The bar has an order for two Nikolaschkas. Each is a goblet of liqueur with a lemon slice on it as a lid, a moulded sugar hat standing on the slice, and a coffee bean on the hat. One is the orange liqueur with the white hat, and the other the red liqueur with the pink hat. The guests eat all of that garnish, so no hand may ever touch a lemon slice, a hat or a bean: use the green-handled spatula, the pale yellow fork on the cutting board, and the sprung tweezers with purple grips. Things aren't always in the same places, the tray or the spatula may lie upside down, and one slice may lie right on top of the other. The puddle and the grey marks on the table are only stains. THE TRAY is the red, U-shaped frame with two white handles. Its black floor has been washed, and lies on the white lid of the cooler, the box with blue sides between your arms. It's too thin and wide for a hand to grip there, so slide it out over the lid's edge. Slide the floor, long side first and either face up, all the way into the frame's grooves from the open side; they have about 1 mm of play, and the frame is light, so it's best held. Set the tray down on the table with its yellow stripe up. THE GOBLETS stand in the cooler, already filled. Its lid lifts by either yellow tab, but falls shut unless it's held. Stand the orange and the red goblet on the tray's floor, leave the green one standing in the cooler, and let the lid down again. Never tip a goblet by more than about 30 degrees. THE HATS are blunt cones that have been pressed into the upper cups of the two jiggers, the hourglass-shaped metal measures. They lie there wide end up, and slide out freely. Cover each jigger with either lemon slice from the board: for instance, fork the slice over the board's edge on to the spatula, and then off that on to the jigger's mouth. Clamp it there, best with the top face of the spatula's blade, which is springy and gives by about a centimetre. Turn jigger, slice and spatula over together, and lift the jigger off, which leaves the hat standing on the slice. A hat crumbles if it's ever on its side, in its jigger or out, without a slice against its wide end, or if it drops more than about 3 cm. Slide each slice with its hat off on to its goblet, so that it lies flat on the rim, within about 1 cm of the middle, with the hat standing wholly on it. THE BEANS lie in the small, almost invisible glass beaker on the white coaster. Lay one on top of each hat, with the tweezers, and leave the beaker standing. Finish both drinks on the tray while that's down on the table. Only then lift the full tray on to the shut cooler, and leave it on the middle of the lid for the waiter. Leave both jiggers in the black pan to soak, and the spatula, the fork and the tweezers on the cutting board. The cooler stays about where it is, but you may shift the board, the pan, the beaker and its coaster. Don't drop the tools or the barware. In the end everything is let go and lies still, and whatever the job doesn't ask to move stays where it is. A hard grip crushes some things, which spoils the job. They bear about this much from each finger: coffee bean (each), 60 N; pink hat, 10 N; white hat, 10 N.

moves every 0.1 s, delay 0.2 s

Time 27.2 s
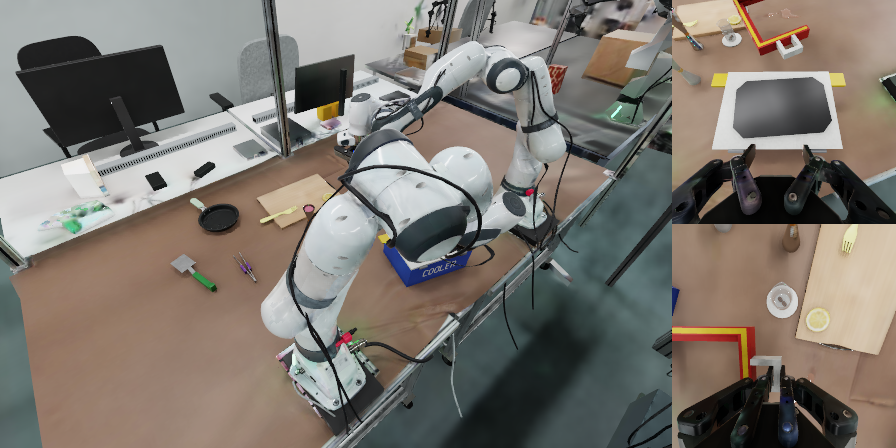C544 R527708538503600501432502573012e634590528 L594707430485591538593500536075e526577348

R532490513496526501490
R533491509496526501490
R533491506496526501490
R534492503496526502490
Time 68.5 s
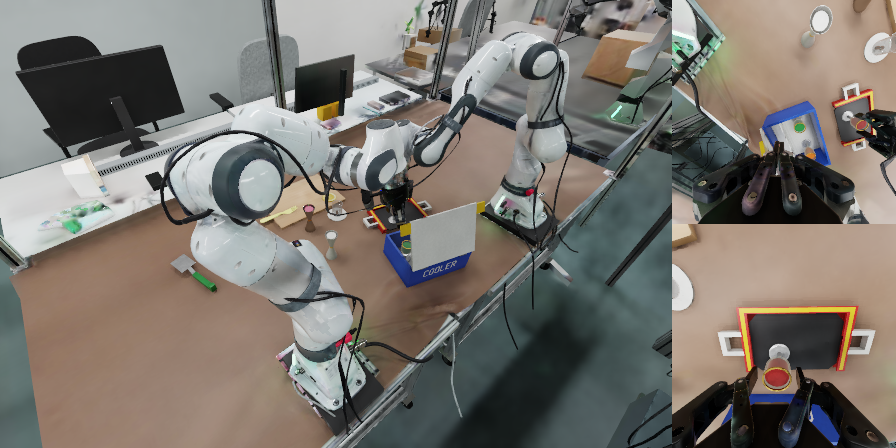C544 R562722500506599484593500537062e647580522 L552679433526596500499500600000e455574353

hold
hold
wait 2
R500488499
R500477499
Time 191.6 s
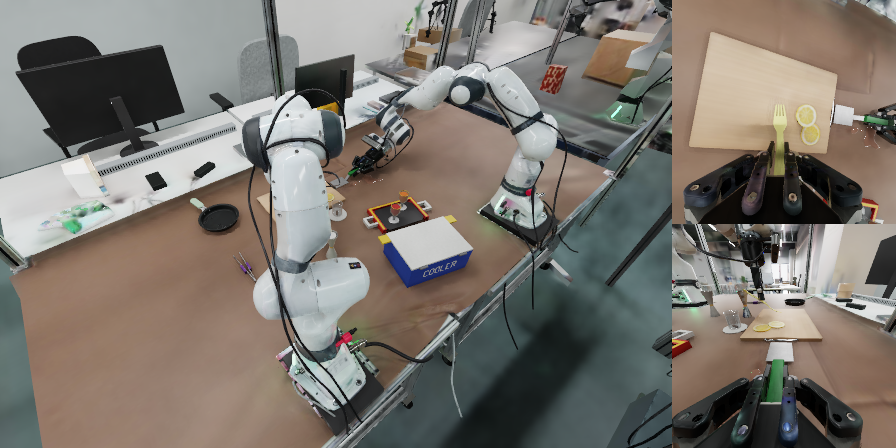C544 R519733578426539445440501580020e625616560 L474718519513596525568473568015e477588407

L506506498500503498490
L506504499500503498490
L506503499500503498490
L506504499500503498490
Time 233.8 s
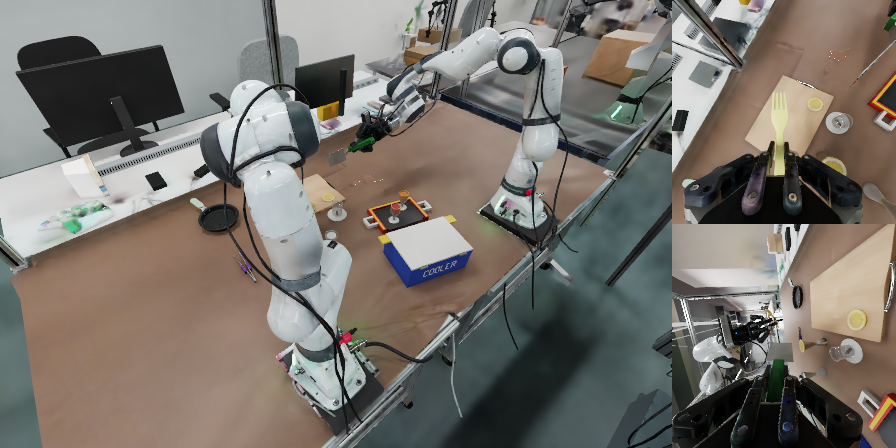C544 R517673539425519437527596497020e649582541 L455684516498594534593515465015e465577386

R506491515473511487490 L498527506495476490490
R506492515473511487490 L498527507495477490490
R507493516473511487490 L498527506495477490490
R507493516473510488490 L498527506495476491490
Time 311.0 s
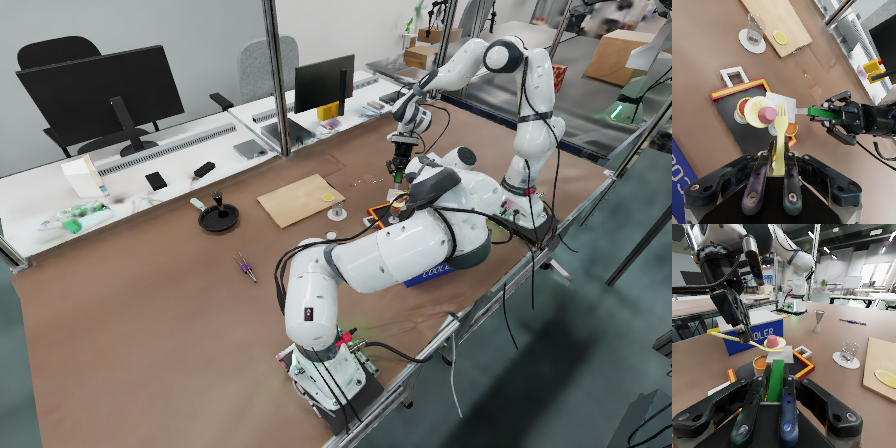C544 R567711534478537410403500524020e648591560 L581709509478583551514451586015e558612371

R499500502 L497495483
R499500502 L498494487
R499500502 L498494489
R499500502 L498494490
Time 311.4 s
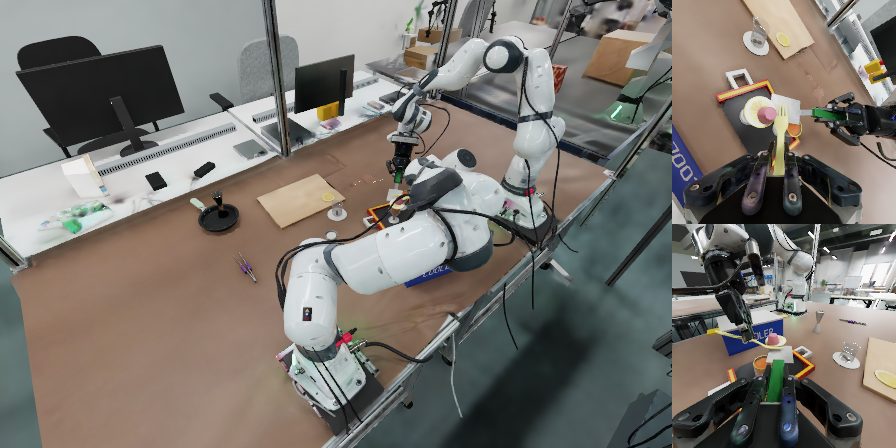C544 R567711534478537410403500524020e648591560 L580709507477583551514451586015e558611370

R499500502 L498494490
R499500502 L499494490
R499500502 L499494490
L499494490
L499495492
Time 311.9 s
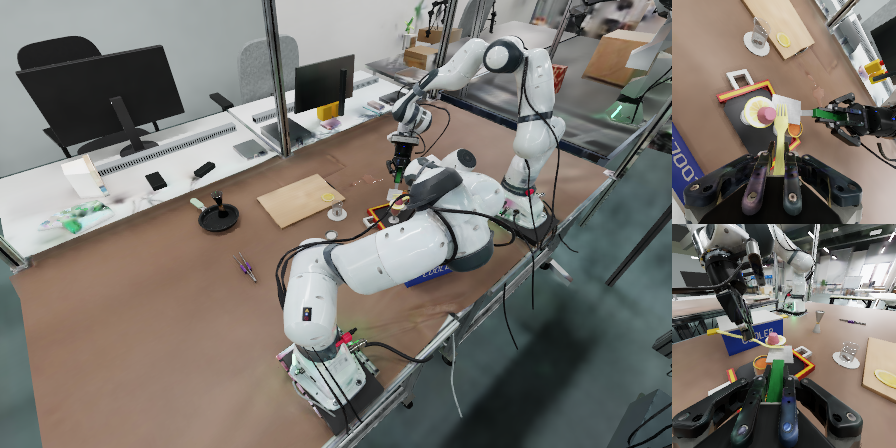C544 R567711534478537410403500524020e649591560 L580709506477583550514451586015e558611369

L500495493
L500495494
L500495494
L500495494
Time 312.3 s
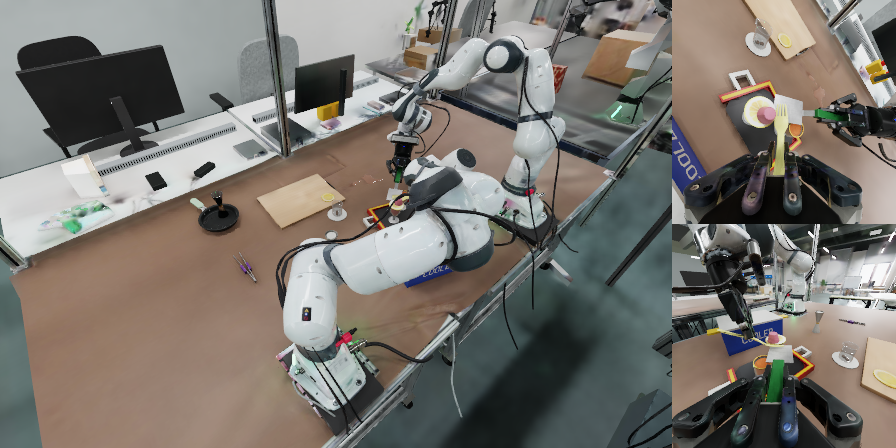C544 R567710534478537410403500524020e649590560 L580709506478584550513452587015e558610369

L501495494
L501495494
L501495494
L501495494
L501495494
L501496494
L501497496
L500498497
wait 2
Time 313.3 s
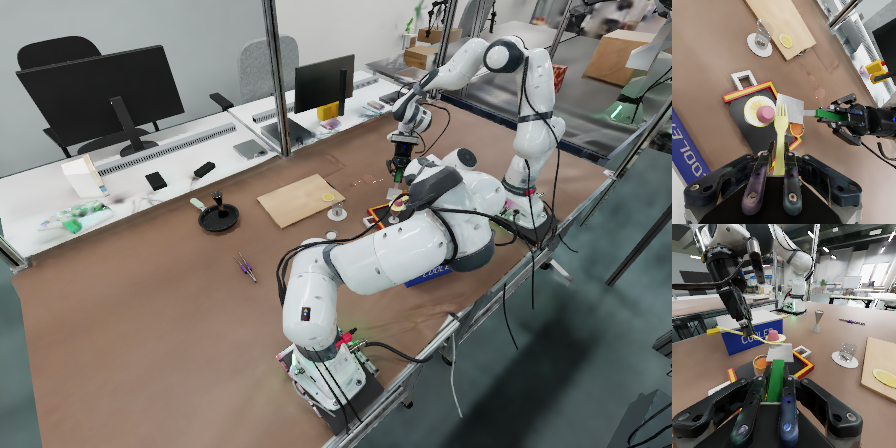C544 R567710534478537410403500524020e649590560 L580708504478584550513452587015e557609368

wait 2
L500500502
L500500502
hold
L500500502
L500500502
L500500502
L500500502
hold
L500498501
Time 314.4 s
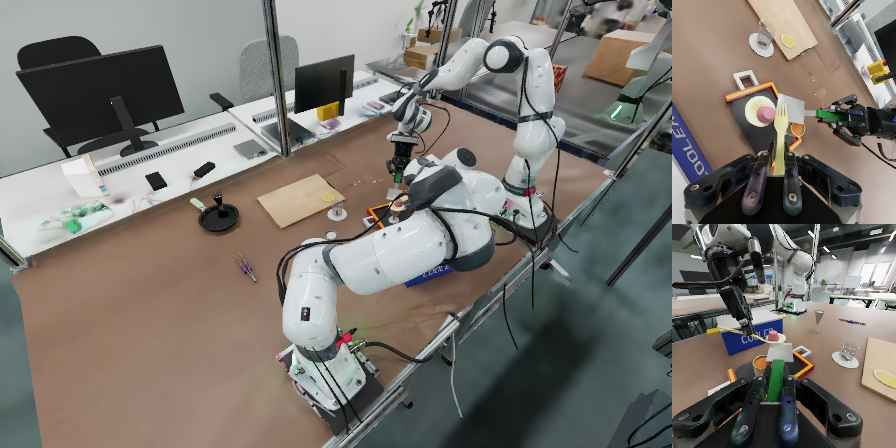C544 R567711534478537410403500524020e649590560 L580707504478584550512452587015e557609368

L500496501
L500497499
L500497497
L500498494
L500499492
L499499491
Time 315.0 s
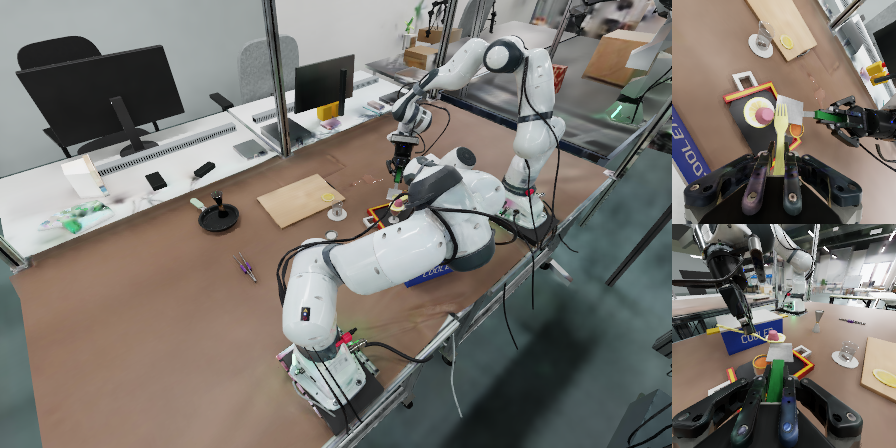C544 R567711534478537410403500524020e649590560 L580707504478584550512451587015e557609367

L498499490
L498499492
L499499493
L499499495
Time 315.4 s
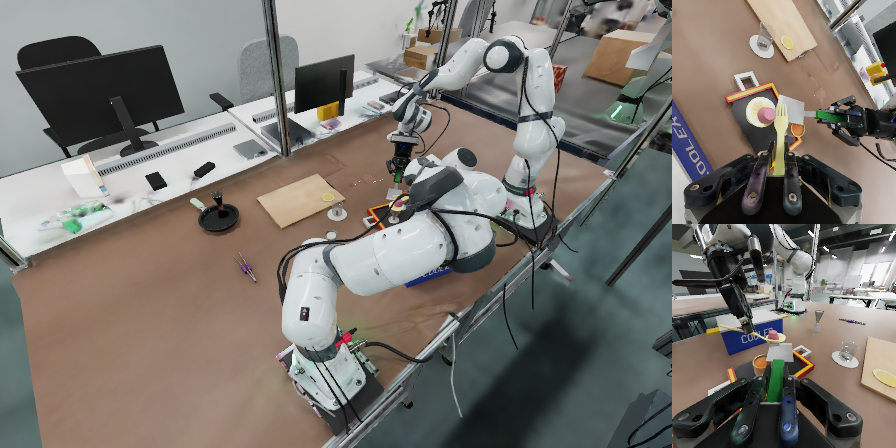C544 R567711534478537410403500524020e649590560 L579707503478584550512451587015e557608366

L499499495
L499499495
L500499495
L500499496
L500499496
L500499496
L500499496
L500499496
L500499496
L500498497
L500499498
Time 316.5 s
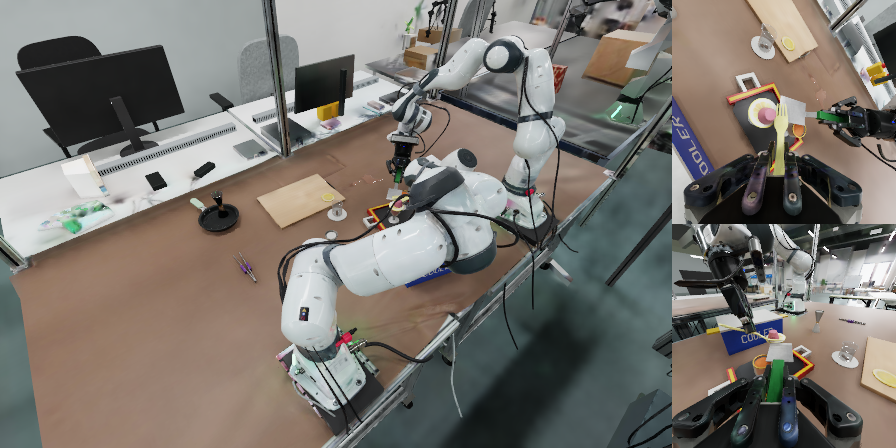C544 R567711534478537410403500524020e649590560 L579707502478584550512452587015e557608366

hold
hold
hold
hold
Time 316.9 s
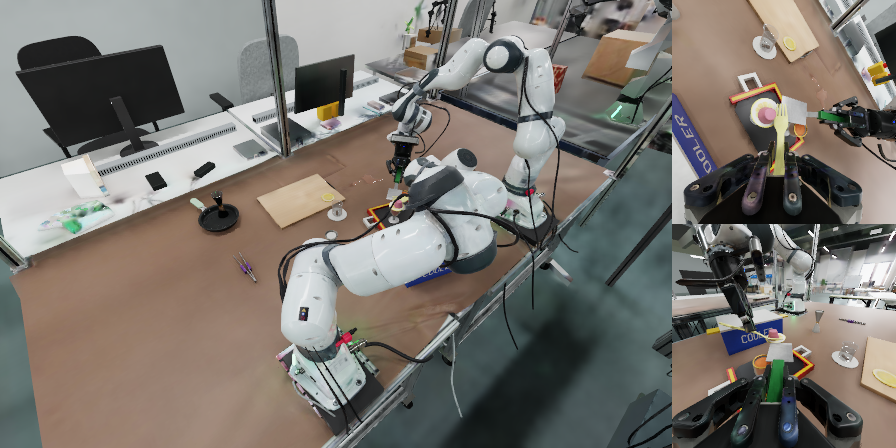C544 R567711534478537410403500524020e649590560 L579707501478584549511452587015e557607365

hold
L501498503
L502496505
L503494508
L503493509
R502500505 L504481509
R503499510 L504469507
R505498515 L496463507498507504490
R506497518 L488463505495513507490
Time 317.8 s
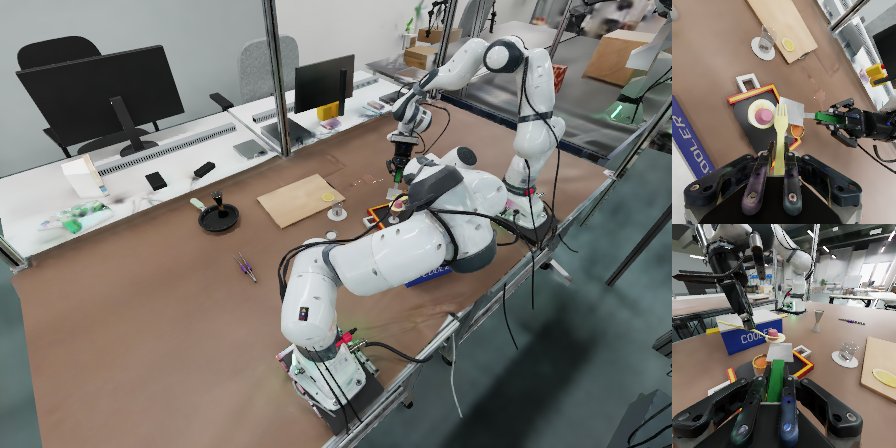C544 R567711535477538410403500525020e649590560 L579703503479584550510451586015e556606365

R504483515 L479474505493519510490
R503470511e516490499 L472486504492523511490
R493467517500501500490e516490500 L470495503492523511490
R484469524501505500490 L472498505493523510490
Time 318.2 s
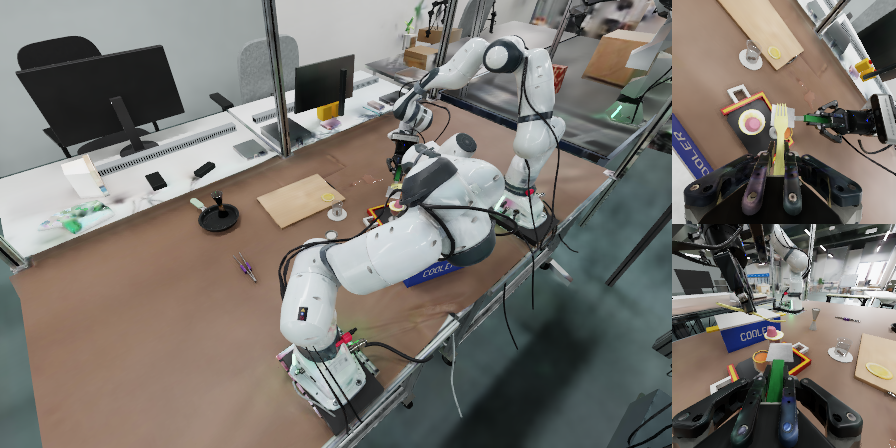C544 R567710539475537411404500527020e650590561 L574694505479584550526455586015e552601366

R482475526501506500490 L480499505494520508490
R477484529501508500490 L484499505495520507490
R471490531500510500490 L486499506496520506490
R467494533500512500490 L486498507496520506490
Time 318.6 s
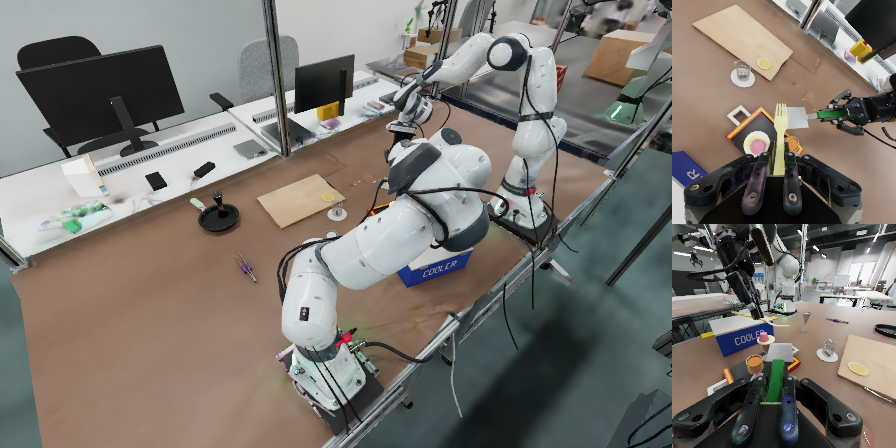C544 R561703546470539413406500533021e652589561 L565694505480586548545465582015e546595369

R464497535500512500490 L482498508495522507490
R462500536499512500490 L478496509495524508490
R471501528499509501490 L484495509496519506490
R471505528498509501490 L484495508496519505490
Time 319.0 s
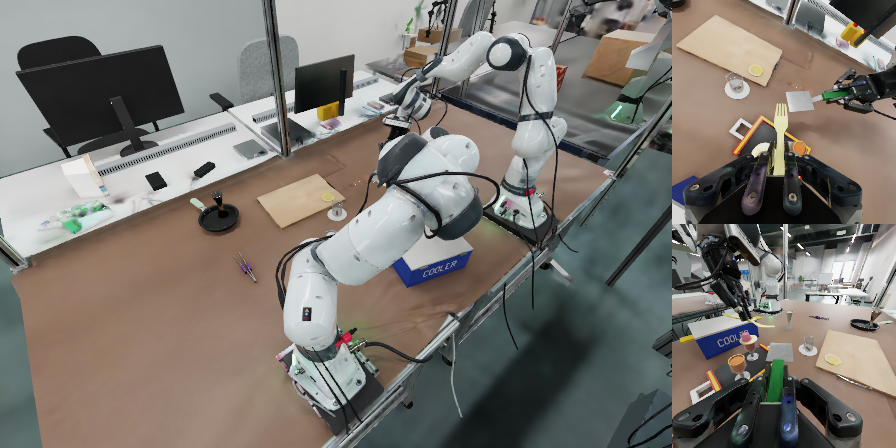C544 R552701555459541418411500545021e652589562 L559695506482587547562473574015e542591372

R469507531499511501490 L484495508496521506490
R472507528499510501490 L487495508497519506490
R472514528499511501490 L485495509498519505490
R471520529498512501490 L485494509498519505490
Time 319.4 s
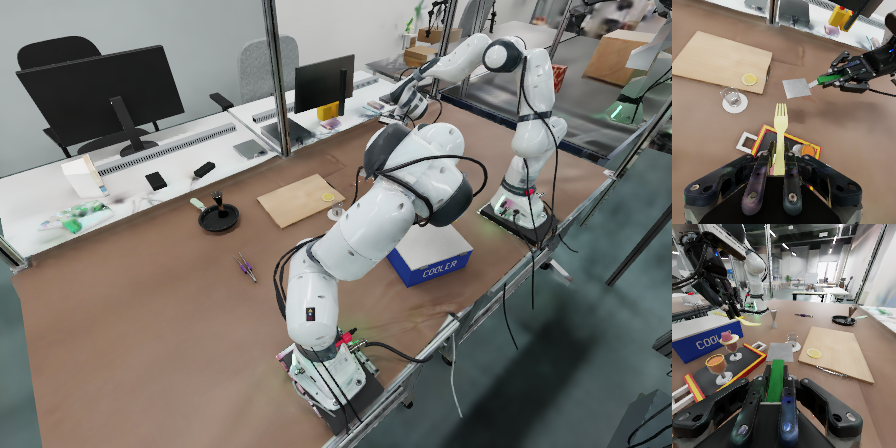C544 R544703563450540423416500555021e650593564 L553695507484588545575481563015e536587375

R470526530498513501490 L484495509498519506490
R471533527498513501490 L483494509498520506490
R473538524499513502490 L482494510498520506490
R474541521499513503490 L482494510498520506490
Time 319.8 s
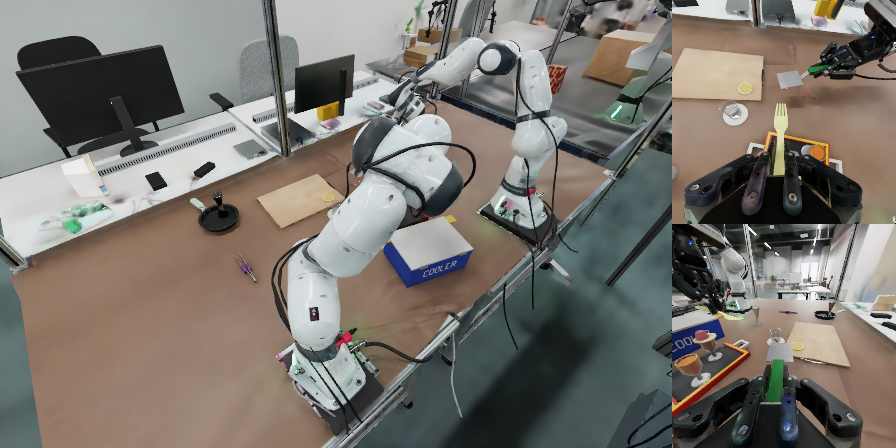C544 R537709571440540431425501566021e647597568 L547695508486588545585487551015e531584378

R474543518500512504490 L481493510498520506490
R475543516501511504490 L481493510498520506490
R475542515501510504490 L482493510498520505490
R472537506502507504490 L479493510498522506490
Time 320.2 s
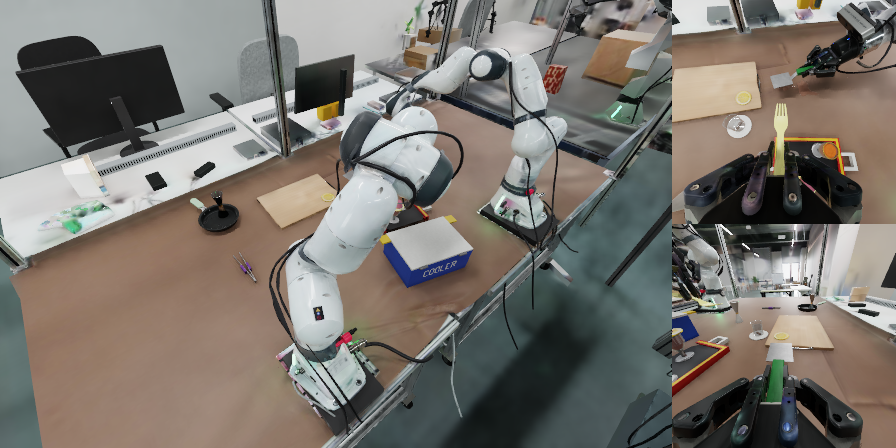C544 R532722576430539440436503576021e643605572 L541695509488589544593495535015e526582381

R469533498502504504490 L475493511498525507490
R474521496502501503490 L471492511497527508490
R480511498502500503490 L469492511497527508490
R486502502502500504490 L469492511498527509490
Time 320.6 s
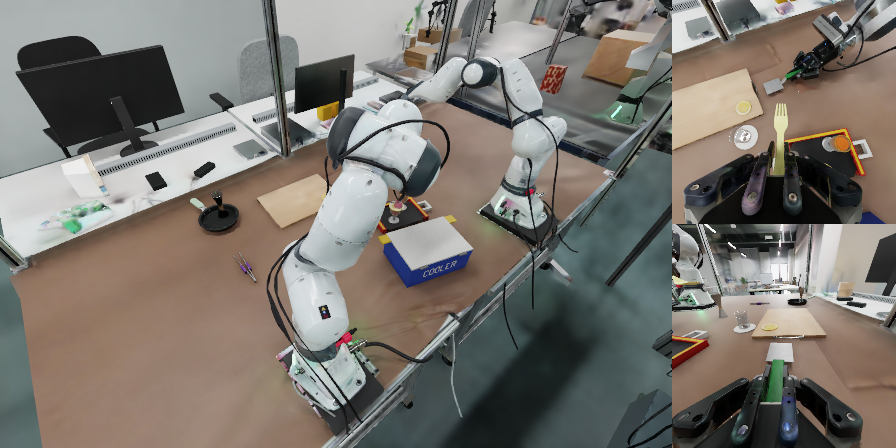C544 R527733576427539444441503580021e639612575 L533695511491590542599503514015e520580384

R491498505502500504490 L469492511498528509490
R494498505502500503490 L470493511499528509490
R494499504502500503490 L470493511499528508490
R495499504502500503490 L469494511499528508490
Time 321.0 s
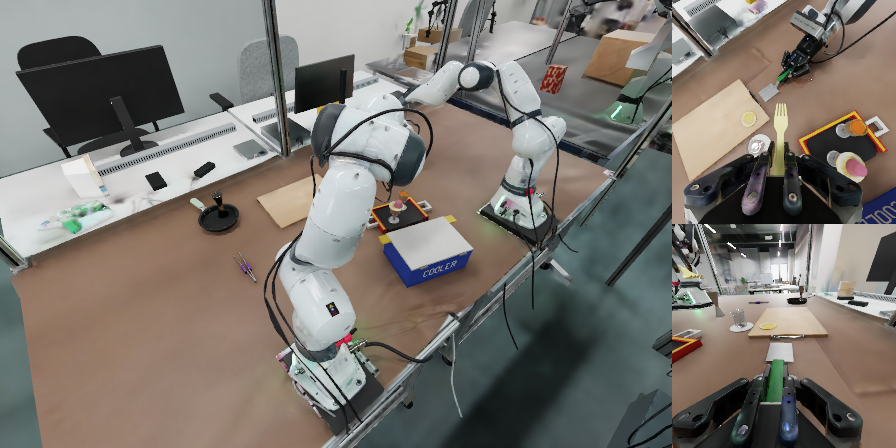C544 R524734576427539444441503580021e638615575 L524695512494591540599511488015e513578386

R495499504502500503490 L469494511500527508490
R495499504502500503490 L469494511500527507490
R495499504502500503490 L469495511500527507490
R495498504502500503490 L470497511500527506490
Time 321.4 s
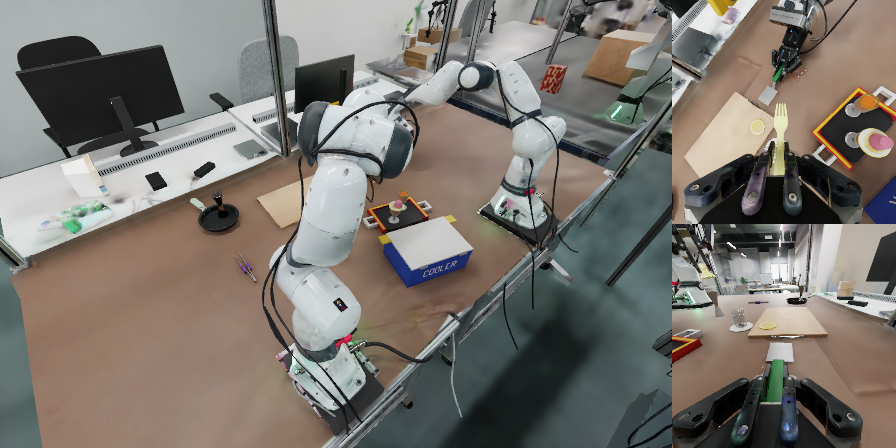C544 R525734576426539444441503580021e638615575 L514695514497592539590520461015e507577388

R495499503502500503490 L469497511500527507490
R496499502 L470499512500526507490
R497500501 L470500513500526507490
R497500501 L471502513500526507490
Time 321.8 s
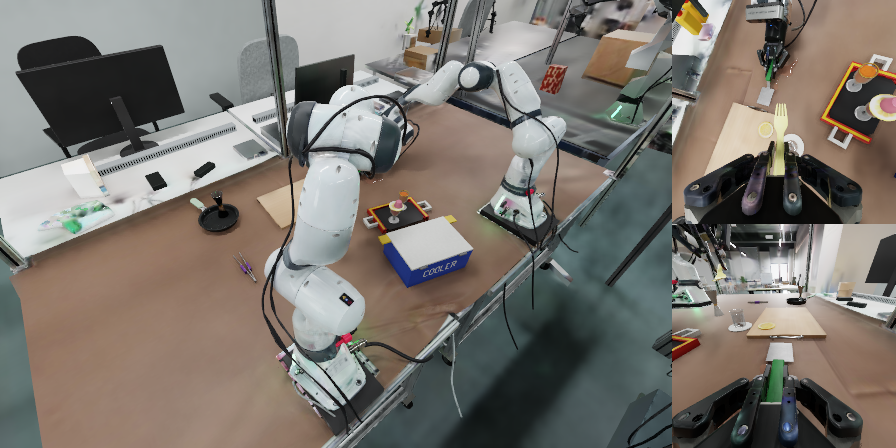C544 R524734577426539445441501580021e638615575 L505695515501593538574525437015e502577390

R498500501 L471504515500526507490
R498500501 L471506516501526506490
R498500501 L471509517501526506490e483508519
R498500501 L471513517501527507490
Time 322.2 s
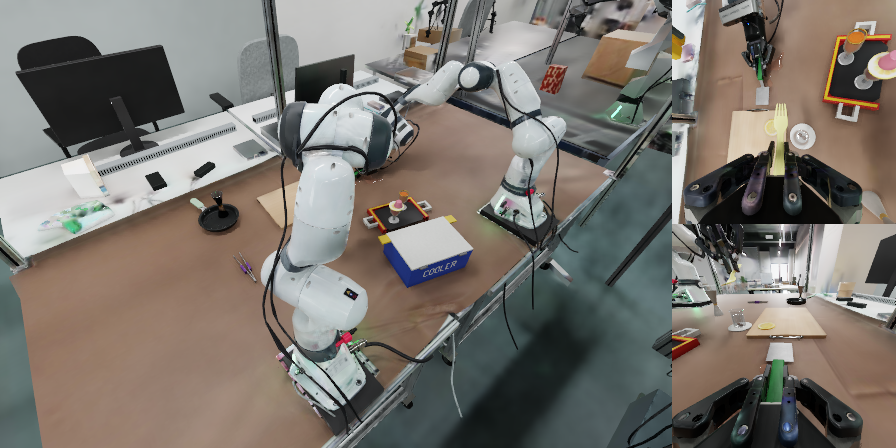C544 R524734577426539445441501580021e638615575 L497696516504593537553529420015e498577392

R498500501 L471516518501526507490
R498499501 L471520519501526507490
R498499501e504504507 L471524521501526507490
R499499501e504503506 L472526522501526506490
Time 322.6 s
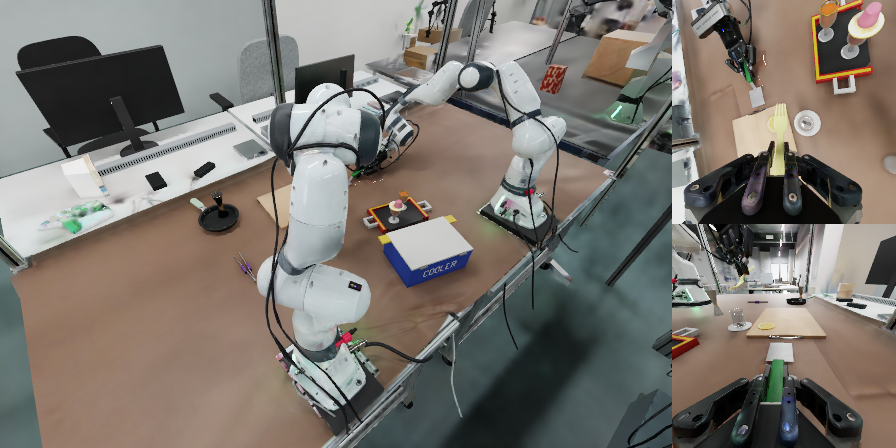C544 R523734576426538445441500580021e638615575 L489699516508593536526533409015e493578394

L471527522501525506490
L471527522501525506490
R502501500 L471527521501525506490
R502501499 L472527521501526505490
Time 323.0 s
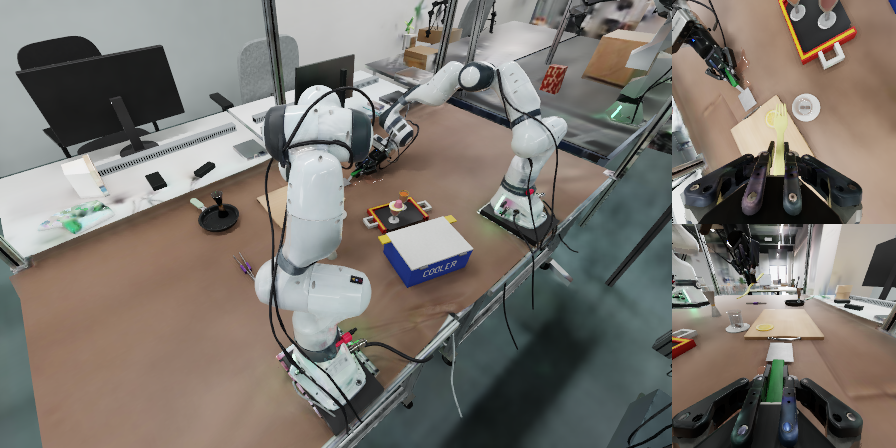C544 R523733577425537446442500581021e639616576 L481704518510594534498534406015e490581399

R502501498 L472527520500526504490
R502501498 L479521518500518502490
R502501498 L483521517500514501490
R502501499 L487521516500511500490
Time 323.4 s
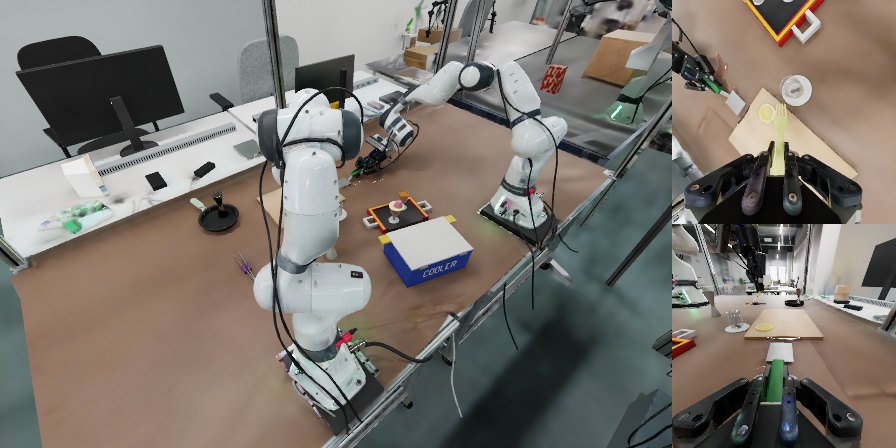C544 R523733577424537446442500581021e639616577 L473710520511594532472534410015e486584403

R502501499 L490522515500511500490
R502501499 L490521515500509499490
R502501499 L491519514500506499490
R502501499 L493518514500503498490
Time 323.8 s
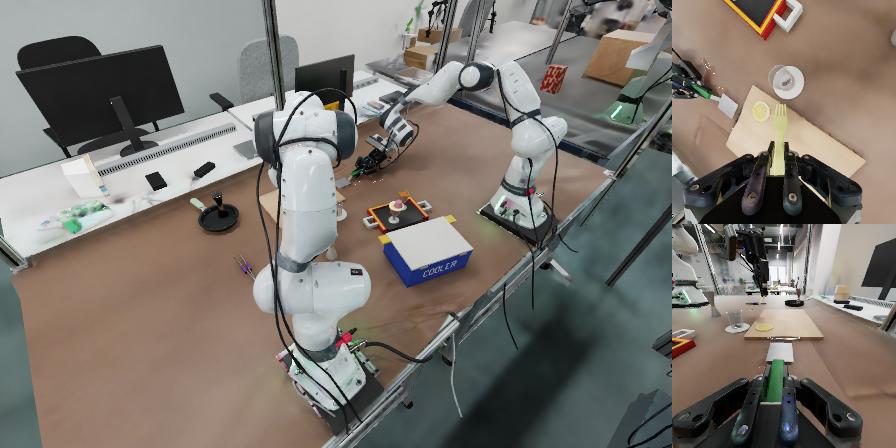C544 R523733577424537446442500581021e639616577 L471714521512594530461533414015e483586406

R502501499 L494518513e484515515
L495518513e484515514
L493518513
L490516513
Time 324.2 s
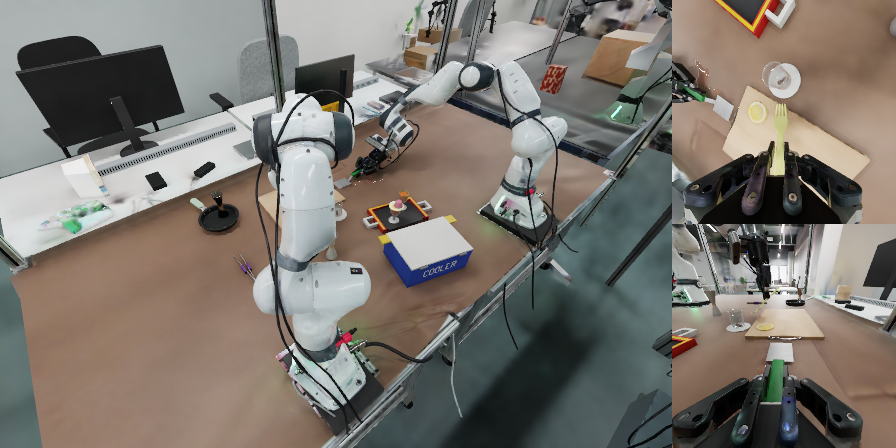C544 R523734577425538445441499581021e639616577 L472717521514595529459532415015e482588408

L490513513
L491511514
L491509514
L491508513
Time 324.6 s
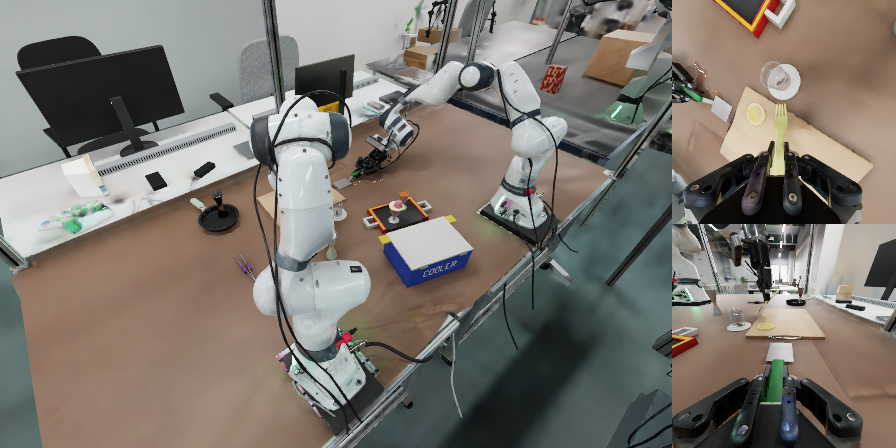C544 R523734577425538445441499580021e639616577 L471719521514595529460533414015e480589409

L490509513
L490509513
L490509513
L490509513
L490509512
L491509511
L494507508
L497504506
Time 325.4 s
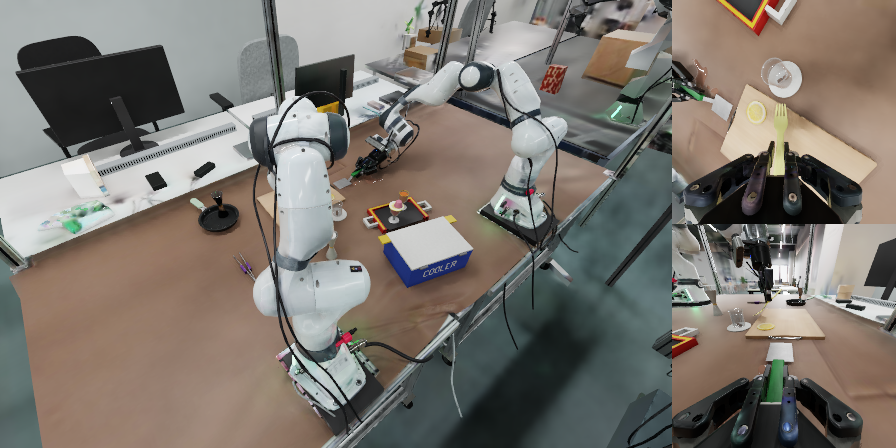C544 R523734577425538445441500581020e639616577 L470720522514594530460533415015e480590410

L499502505
L499501504
L499501503
L499502502
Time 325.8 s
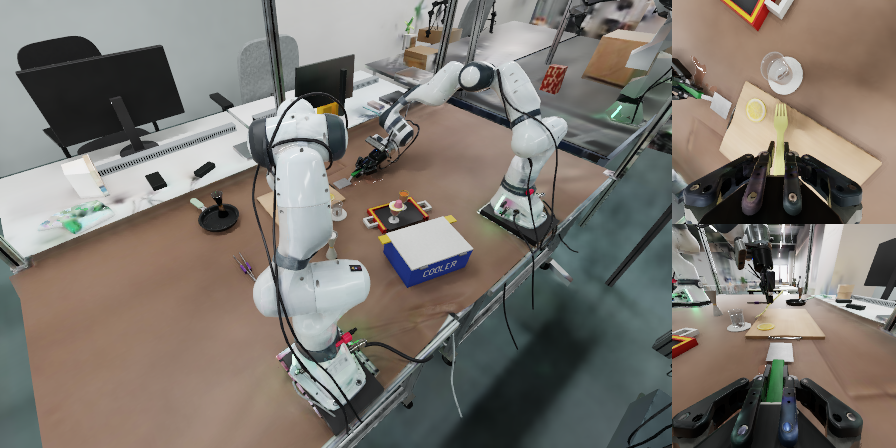C544 R523734577425538445441500581020e639616577 L470721524514594530459533415015e479591411

L498502502
L498502502
L498502502
L498502501
L498502501
L499502501
L499501501
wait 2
R498500498 L502504505499499500490
R496500497 L504508509497498501490
R494500495 L507511512496497501490
R493500495 L509513514495496501490
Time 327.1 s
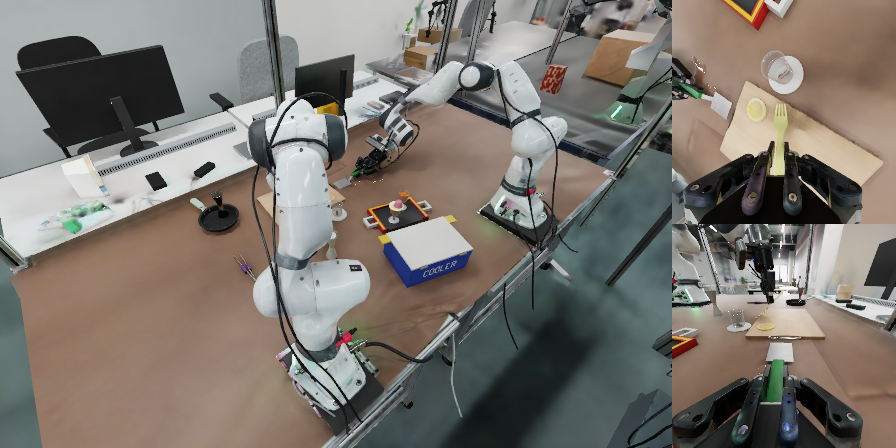C544 R523734577425538445441500580020e639616577 L469721524514594530459533415015e479592412

R495501497 L509513514495496500490
R496502498 L508512514495496500490
R497503500 L507511513495497500490
R498503500 L506510512496497500490
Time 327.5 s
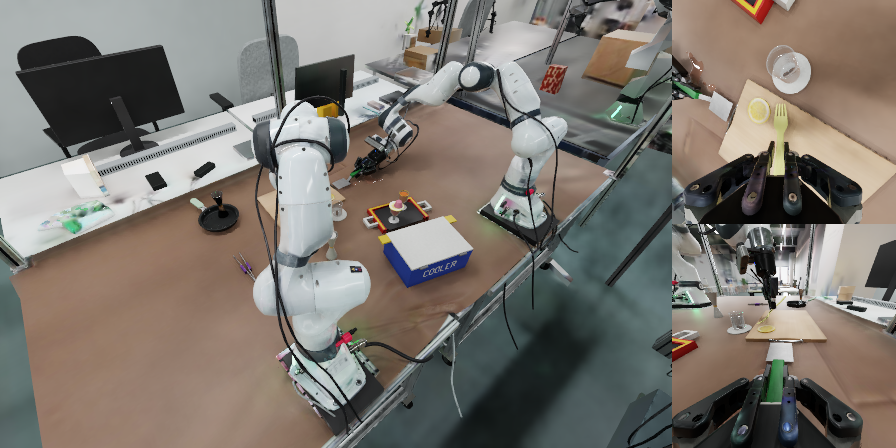C544 R522733575425537444440500580020e639616577 L472724529513595528460531414015e480595416

R498503500 L507510512497497500490
R498503500 L508510512497497500490
R498502500 L508510513497497500490
R498502500 L508509513497497500490
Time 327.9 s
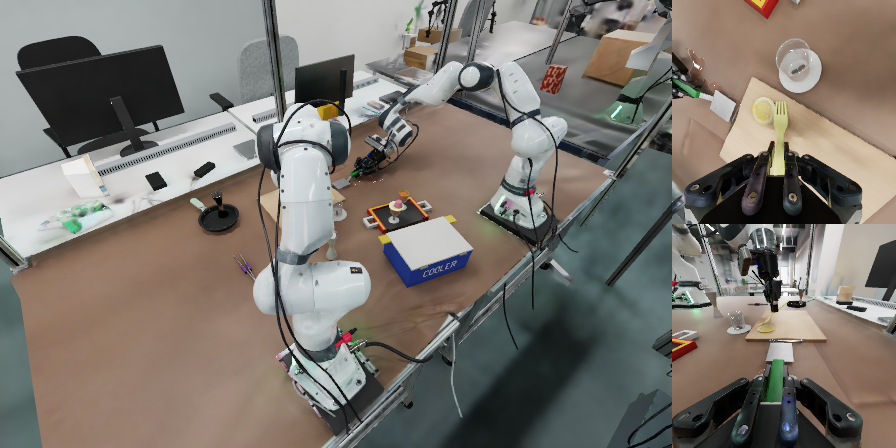C544 R522733575425537444440500580020e639616577 L474726533513595528460531414015e481599419

R498502499 L508508514497497501490
R498502499 L508507514497498501490
R498502499 L508507514497498501490
R498502499 L508506514497497500490
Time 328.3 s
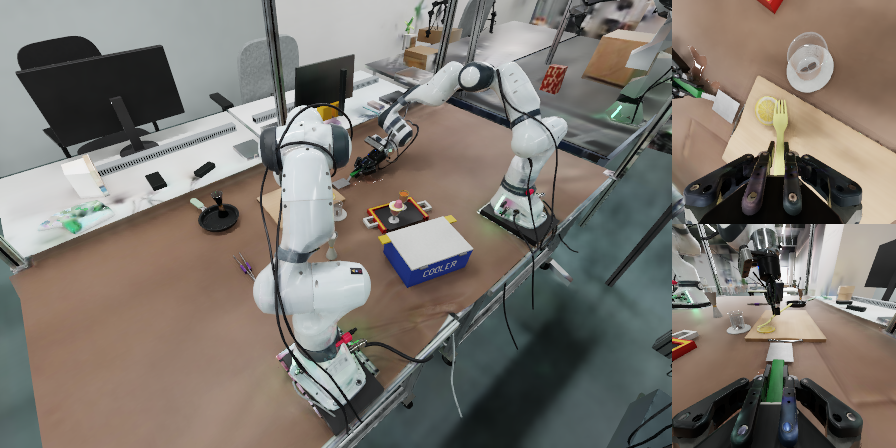C544 R522733576425537445440500580020e638616577 L476728537513595528460530414015e482602421

L507506514497497500490
L507505514497497500490
L507505514497498501490
L508505515497498501490
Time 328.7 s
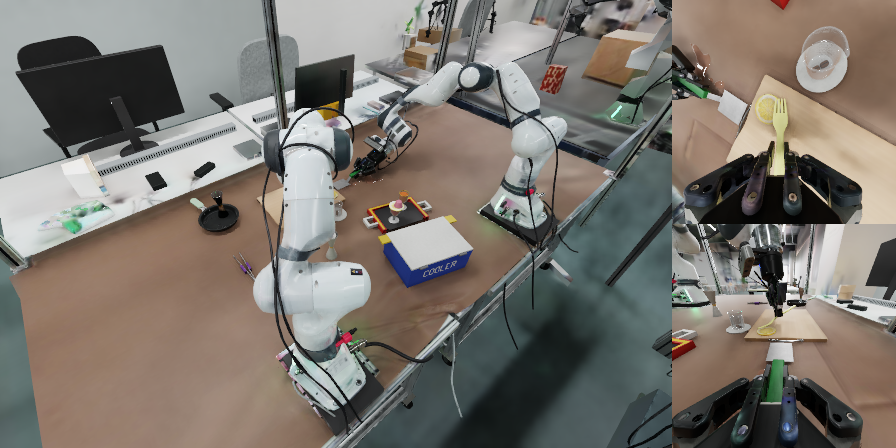C544 R521734575426538445440500580020e638617576 L478729541513595527460531413015e483605423

R501500502 L508505515497497501490
L508505515497497501490
L508505515497497501490
L508504515497498501490
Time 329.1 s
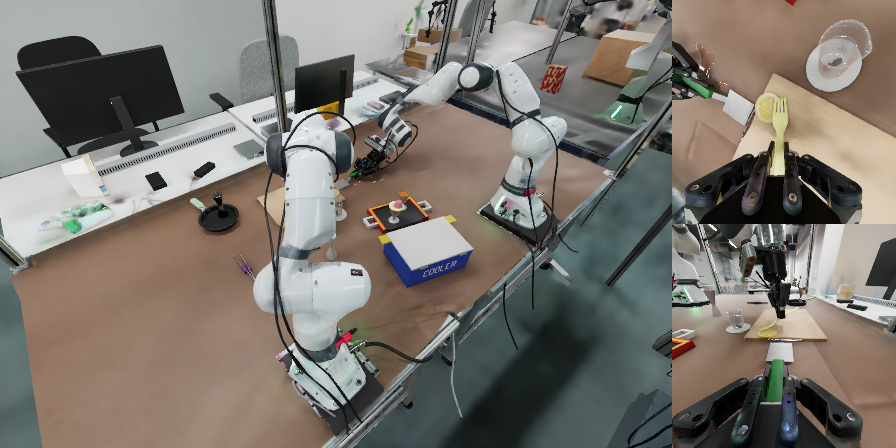C544 R521734575426538445440500580020e638617576 L480729546513595527460530413015e484609426

L508504515497498501490
Re503501504 L508504515497498501490
Re503501504 L508505515498497501490
L508505516498497501490
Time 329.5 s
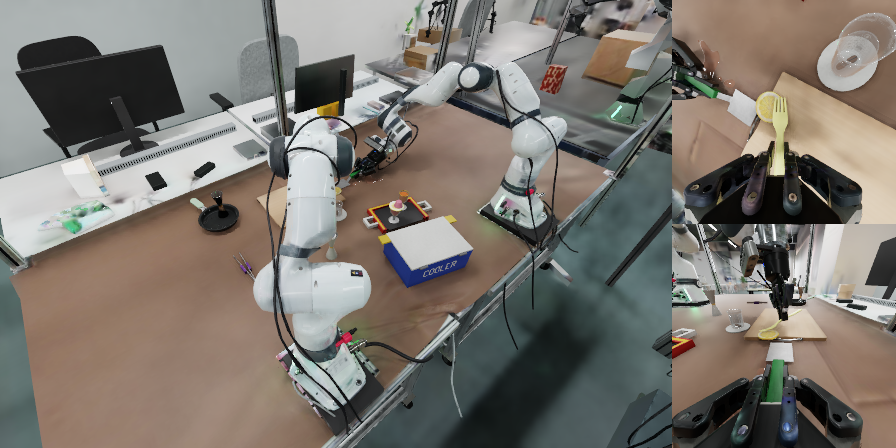C544 R521734576426538445441500580020e638617576 L482730550514595527460530413015e485613428

L509505515498497501490
L509504515497498501490
L509504516497498501490
L509504516497498501490
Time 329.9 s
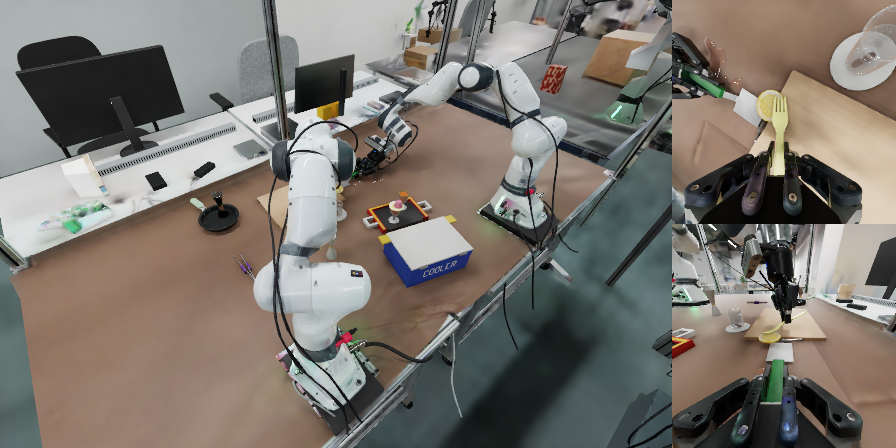C544 R521734575426538445441500581020e638617576 L484730555514595527460530413015e485617430

R502500500 L509504516498497502490
R503501499 L509504516498497502490
R502501498 L510504516498498502490e505525508
R502501498 L509504515498498501490
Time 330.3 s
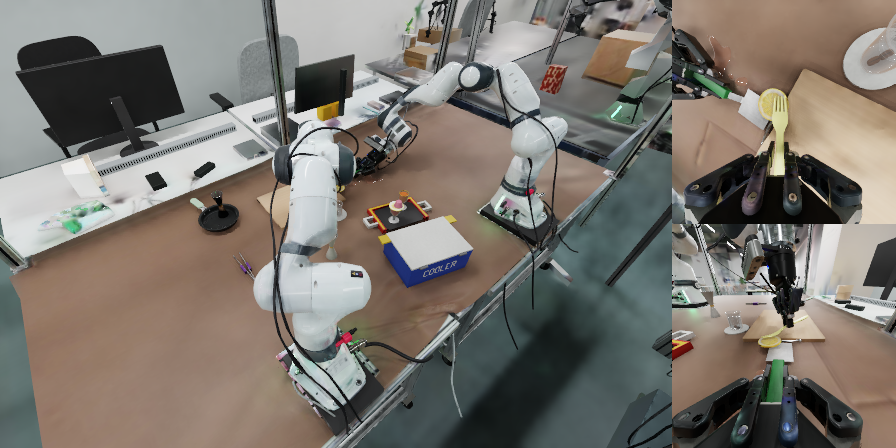C544 R521733576425537446441500581020e639617577 L486731559514595527461530413015e486622432

R501500498 L508504512498498501490
R501500498 L507503508498498500490
R501500498 L506503504498498500490
R501500498 L506502501497498500490
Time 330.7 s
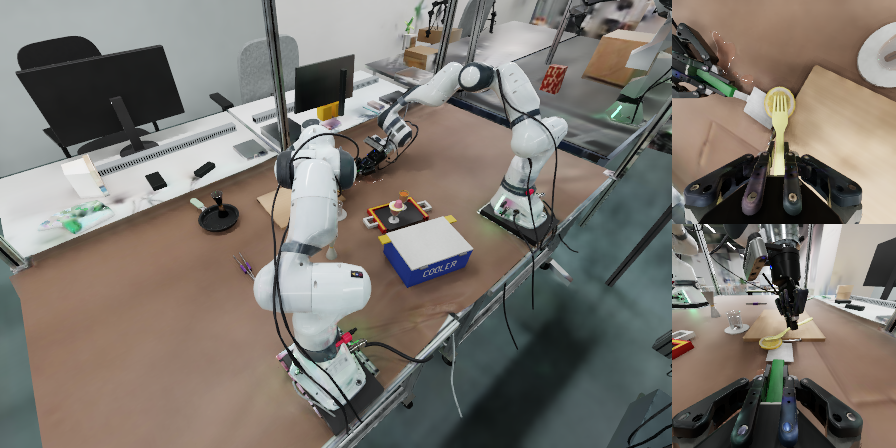C544 R521734576425537446441500581020e639617577 L487731563513595527460530413015e486626433

R502500498 L505502499497498500490
R501500499 L505499498497498500490
L505496498498498500490
L505494498498498500490
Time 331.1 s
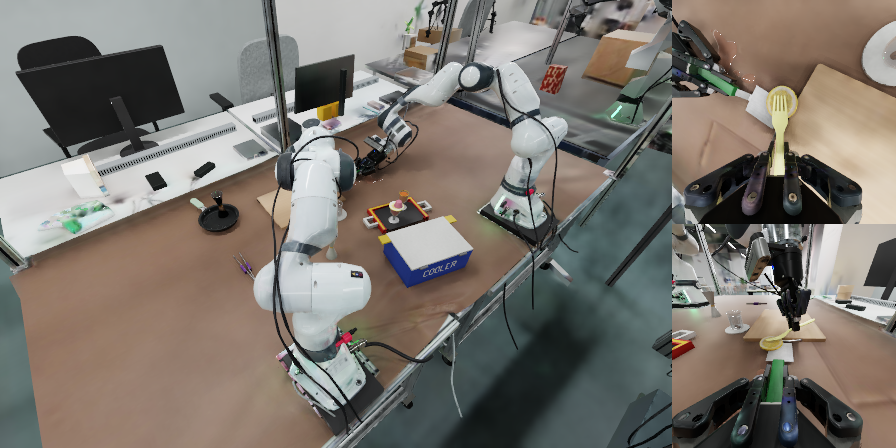C544 R521734576425537445441500581020e639617577 L487732563513595527460530413015e486628433

L505491498498498500490
L505489498497498500490
L505488497497498500490
L505490496497497500490
L504492495497497500490
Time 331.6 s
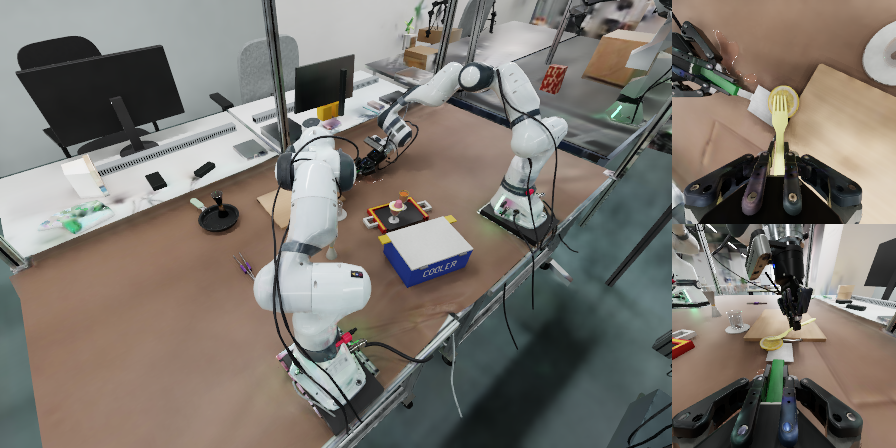C544 R521734576425538445441500581020e639617577 L487730564513595527460530413015e486628433

L504493494497498500490
L504494494497498500490
L504494494497498500490
L504494494497498500490
